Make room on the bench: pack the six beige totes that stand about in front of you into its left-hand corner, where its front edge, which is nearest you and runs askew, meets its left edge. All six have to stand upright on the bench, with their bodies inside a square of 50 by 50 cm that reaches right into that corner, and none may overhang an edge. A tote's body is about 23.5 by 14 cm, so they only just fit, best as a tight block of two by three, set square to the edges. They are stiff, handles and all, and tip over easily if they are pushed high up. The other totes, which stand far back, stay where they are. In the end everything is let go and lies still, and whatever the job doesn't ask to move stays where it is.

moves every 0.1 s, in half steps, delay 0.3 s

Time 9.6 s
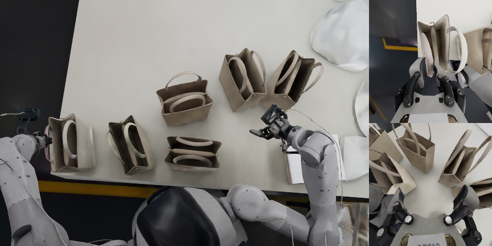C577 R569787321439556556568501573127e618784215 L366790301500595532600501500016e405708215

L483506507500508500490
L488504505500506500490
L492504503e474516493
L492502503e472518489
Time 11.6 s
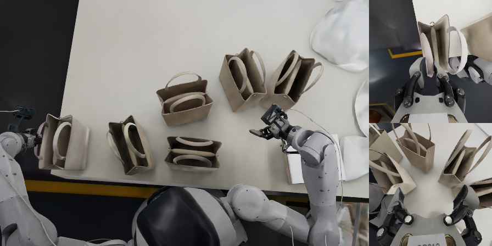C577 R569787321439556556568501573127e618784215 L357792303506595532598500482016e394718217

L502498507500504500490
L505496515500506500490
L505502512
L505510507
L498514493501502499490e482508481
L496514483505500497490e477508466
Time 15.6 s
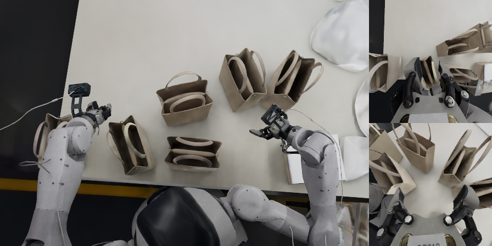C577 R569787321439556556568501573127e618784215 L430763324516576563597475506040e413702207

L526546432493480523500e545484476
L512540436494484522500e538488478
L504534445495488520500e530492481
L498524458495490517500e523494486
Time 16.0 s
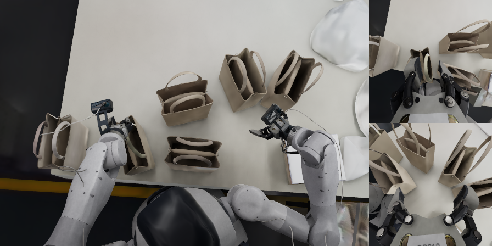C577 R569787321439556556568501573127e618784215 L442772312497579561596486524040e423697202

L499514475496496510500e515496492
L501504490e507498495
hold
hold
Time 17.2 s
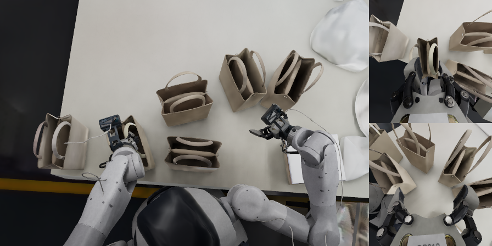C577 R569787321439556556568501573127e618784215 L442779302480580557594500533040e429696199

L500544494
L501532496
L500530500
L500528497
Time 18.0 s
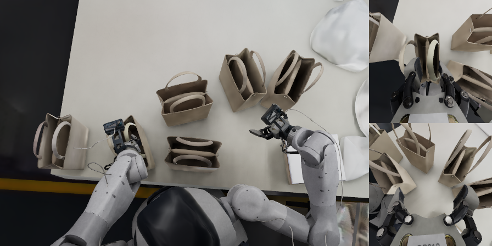C577 R569787321439556556568501573127e618784215 L442793302480580557594500533040e429697206

L500502500499498499487
L500502500499500499487
L500502500500500500487
L500496500
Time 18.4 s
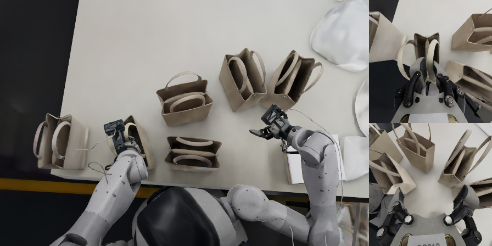C577 R569787321439556556568501573127e618784215 L442793301480580557594500534015e429697207

L499488499
L500472500
L500460503
L499466507
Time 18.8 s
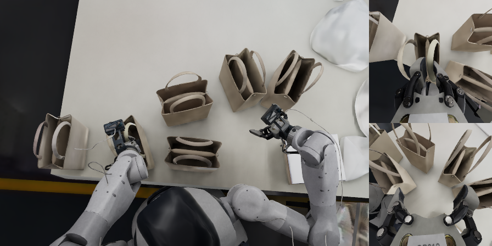C577 R569787321439556556568501573127e618784215 L442793301480580557594500534015e429697206

L500480508
L500490506
L500490506
L500492506
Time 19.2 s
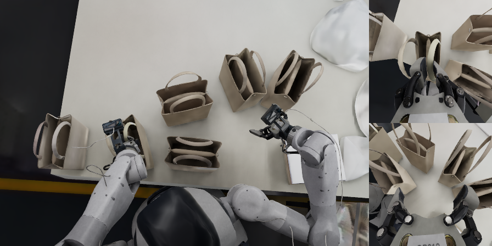C577 R569787321439556556568501573127e618784215 L442790301480580556594500534014e429696204

L500492506
L500492503
L500494503
hold
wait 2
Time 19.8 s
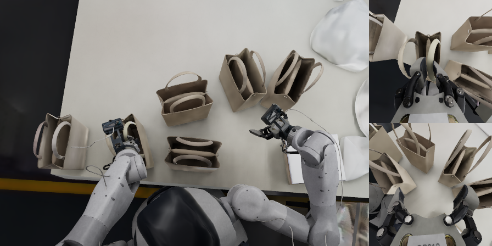C577 R569787321439556556568501573127e618784215 L442788301480580557594500534014e429696203

hold
L487500499500504500490
L474500499500506500490
L453502496497508500490
L437504495496512499490
L427502494496516499490
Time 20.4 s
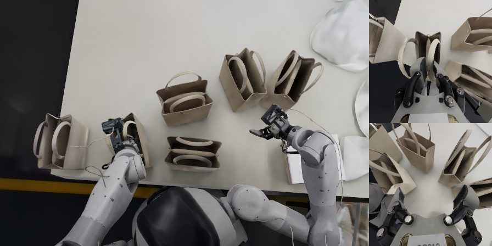C577 R569787321439556556568501573127e618784215 L441788302480579558595500532014e428696202

L423504493497520497490
L436504494499516499490
L437508492499516499490
L440510495499520499490
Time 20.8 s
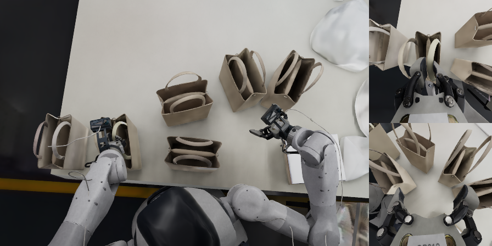C577 R569787321439556556568501573127e618784215 L429788301487580558598501519014e420698198

L439510494500514497490
L461508495500508497490
L471508496499506499490
L473508497499506499490
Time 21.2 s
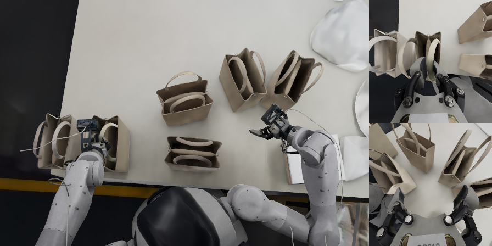C577 R569787321439556556568501573127e618784215 L417789301496581559600502505014e412701194

L470508497
L477506498499502499490
L483504498499504499490
L489504498
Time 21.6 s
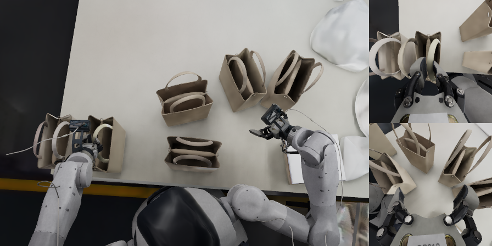C577 R569787321439556556568501573127e618784215 L411790300499581559600501500014e408703193

L489504498
L489504498
L487502499
L487502499
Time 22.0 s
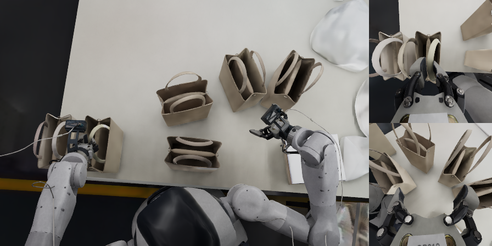C577 R569787321439556556568501573127e618784215 L408791300501581559600501498014e406704192

L490502499
L494504497
hold
hold
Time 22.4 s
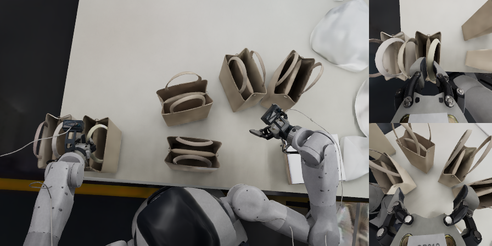C577 R569787321439556556568501573127e618784215 L405791300501581559600501498014e405704192

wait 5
L501506499
L501512496501498501490
L500512497
L499510499
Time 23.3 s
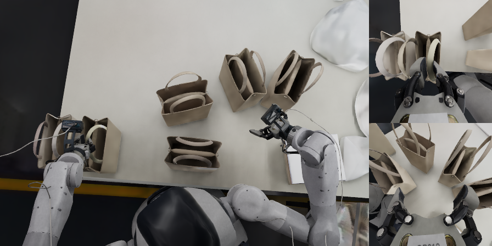C577 R569787321439556556568501573127e618784215 L405791300501581558600501498014e405704192

L499504501500500500528
L500502500500500500528
L499502499500500500522
L500502497500500500505
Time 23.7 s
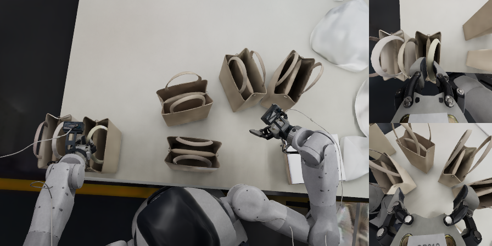C577 R569787321439556556568501573127e618784215 L405793299500581559600501499016e405704193

hold
hold
hold
L500474500
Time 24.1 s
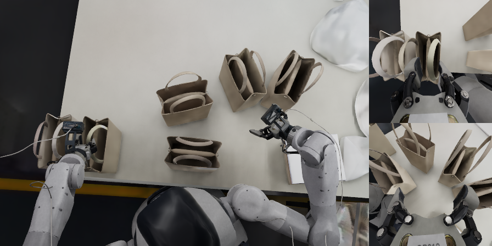C577 R569787321439556556568501573127e618784215 L405793300500580559600501499040e405704192

L500446500
L500418506
L502408504
L502440504
L500476506
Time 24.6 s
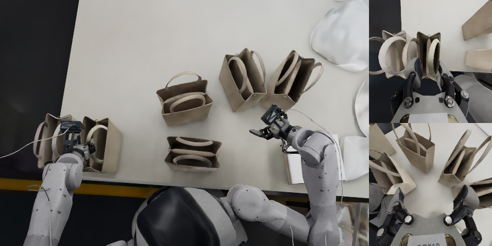C577 R569787321439556556568501573127e618784215 L405787299500581558600500499040e406704190

hold
hold
hold
hold
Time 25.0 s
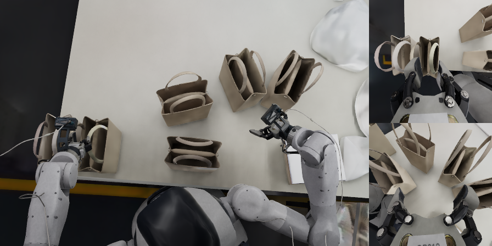C577 R569787321439556556568501573127e618784215 L405777299500580559600501499040e408703187

L508494512500506503500e503498511
L524480548505520512500e512492538
L555466595511538523500e520490574
L602466632514558526500e527494608
L663478648513574525500e535506635
L718498641512586519500e540522651
L764518615509592508500e544542655
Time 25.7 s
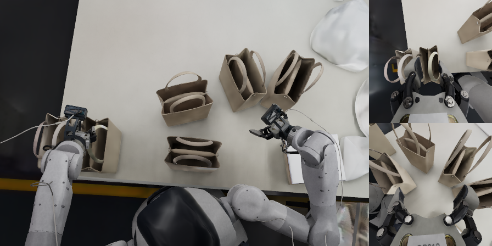C577 R569787321439556556568501573127e618784215 L413773312503577563597513479040e411702197

L782532575505588497500e545560648
L774536535502582486500e544572631
L735530504499568480500e540572605
L675518490498550482500e531562576
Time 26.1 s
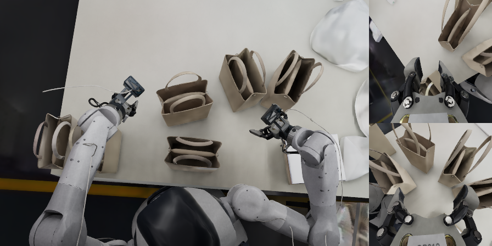C577 R569787321439556556568501573127e618784215 L458773337533574558566527429040e419707225

L606506490499530486500e520540544
L542500498501510493500e508518518
L507498501
hold
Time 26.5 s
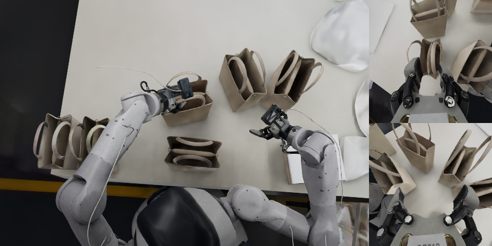C577 R569787321439556556568501573127e618784215 L500778338562569537531521407040e427719244

hold
hold
L499518504
L498534509
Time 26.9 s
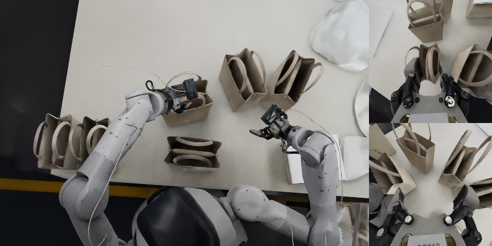C577 R569787321439556556568501573127e618784215 L503778338564568535529521407040e427721246

L496554510
L496560510
L497542506
L499530504
L500528506
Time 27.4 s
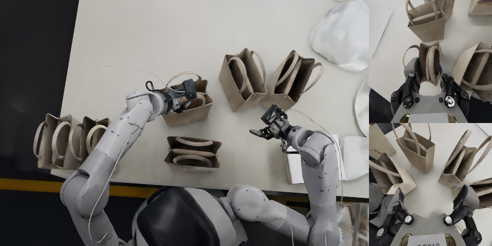C577 R569787321439556556568501573127e618784215 L503785340564568536530522407040e427723248

L499528504
L497520503
L497510503500502500460
L499506501500502500460
